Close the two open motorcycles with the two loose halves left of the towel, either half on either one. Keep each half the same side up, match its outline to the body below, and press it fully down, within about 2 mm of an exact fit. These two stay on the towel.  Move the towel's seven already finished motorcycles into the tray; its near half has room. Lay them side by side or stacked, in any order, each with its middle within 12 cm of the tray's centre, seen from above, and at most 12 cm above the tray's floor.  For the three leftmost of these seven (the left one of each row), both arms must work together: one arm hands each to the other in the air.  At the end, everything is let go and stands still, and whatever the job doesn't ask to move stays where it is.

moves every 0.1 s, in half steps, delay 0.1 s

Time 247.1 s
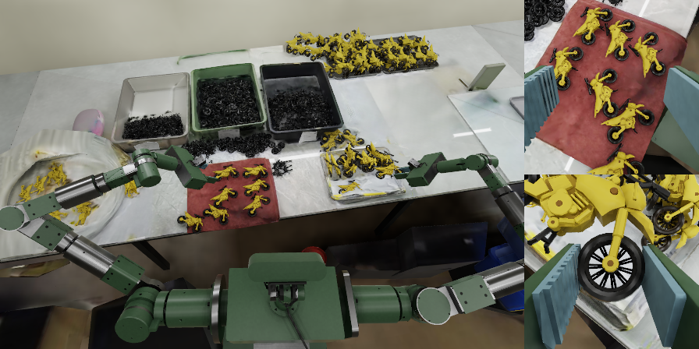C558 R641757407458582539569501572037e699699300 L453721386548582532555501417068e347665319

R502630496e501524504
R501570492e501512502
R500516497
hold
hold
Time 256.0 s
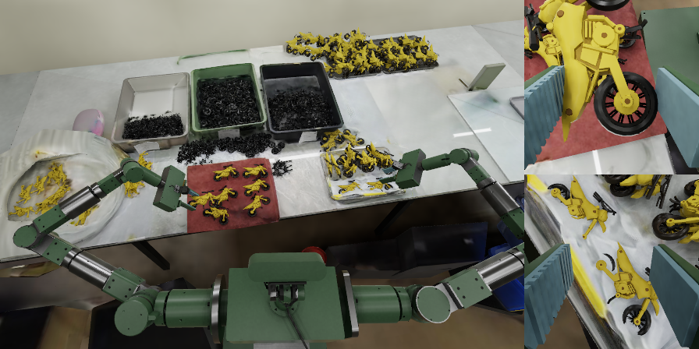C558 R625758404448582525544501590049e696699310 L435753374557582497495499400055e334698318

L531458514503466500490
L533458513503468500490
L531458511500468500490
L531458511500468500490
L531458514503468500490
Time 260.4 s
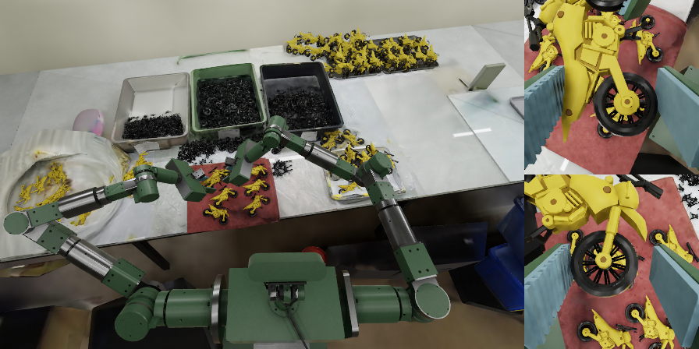C558 R466734391443582509516500599049e584701370 L452731380548582532555500416055e341678321

hold
hold
hold
R500500500500500500460
R500500500500500500460
R500500500500500500464
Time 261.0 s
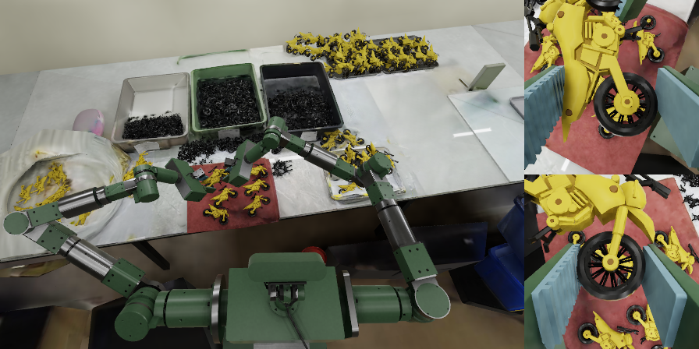C558 R465734390443582509516500599037e583702370 L452731381548582532555501416055e341678321

R500500500500500500465
R500500500500500500465
hold
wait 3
L500500500500500500514
L500500500500500500513
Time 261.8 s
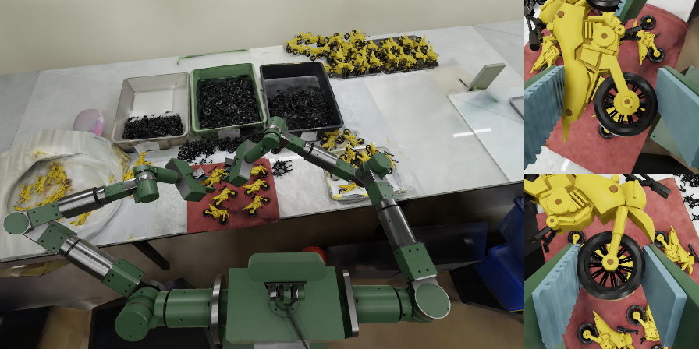C558 R465734390443582509516500599037e583702370 L452731381548582532555501416055e341678321

L500500500500500500509
hold
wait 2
L488480491
L478460484
L464434477500500500518
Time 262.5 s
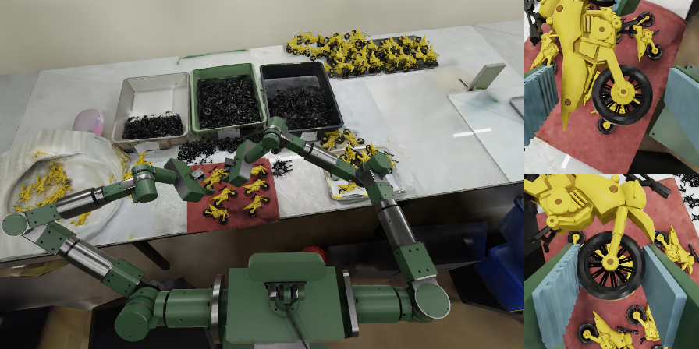C558 R465734390443582509516500599037e583702370 L450729379547582531555500416068e340677319

L455416472500500500518
L451408470502500499506
L451408467
L471446482
L492484496
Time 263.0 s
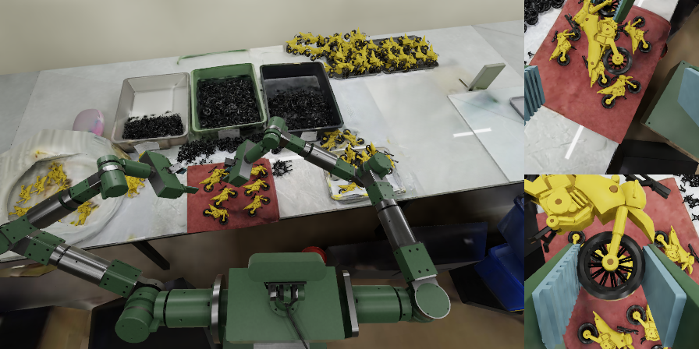C558 R465734390443582509516500599037e584702370 L439709372548582532555501416086e336676309

hold
hold
R508500507e508500501
R528504523503504500490e528498506
R557506547506508501490e556496510
R588510568506510498490e583492512
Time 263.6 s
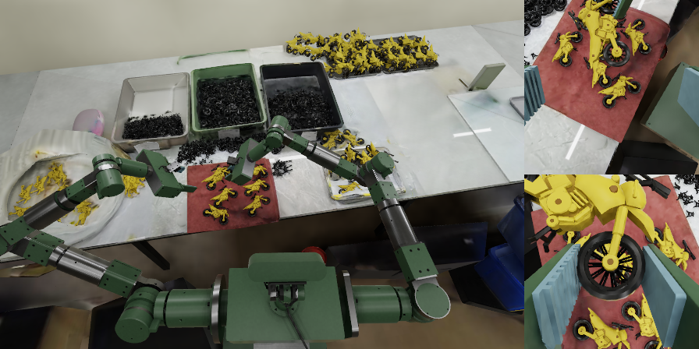C558 R469734393443581511518499598037e589701370 L438707372548582532555501416086e335676308

R618514583508514497490e606490509
R646518589508516497490e629488503
R671522590508518497490e649488493
R691526582506520498490e662488477
R705530568505522496490e670488461
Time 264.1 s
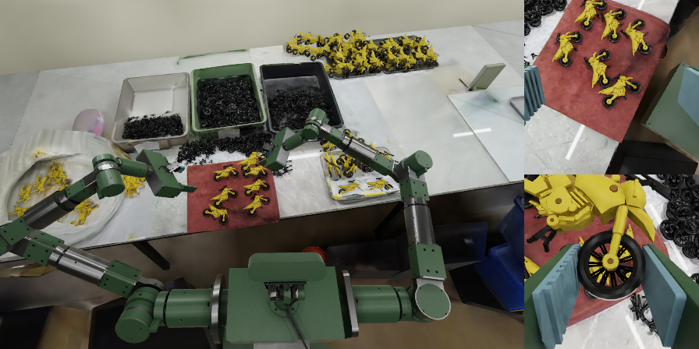C558 R505739414447582524531492595037e619699370 L438707372548582532555501416086e335676308

R717534551502524496490e671488443
R721538530500524497490e670490426
R718542510497524500490e664494408
R709542489496524501490e651498395
R695542470495524504490e638502385
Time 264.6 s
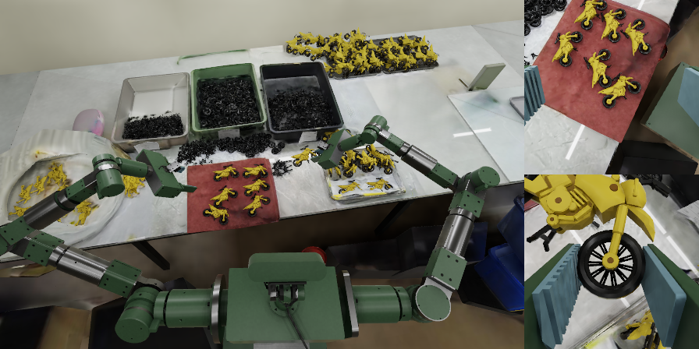C558 R560749422455583534549491587037e661696353 L438707372548582532555501416086e335676308

R674542453494524505490e621504378
R654540444494522505490e602506380
R627534442495518506490e581508386
R604530444495518506490e564508397
R577524450495514506490e546508416
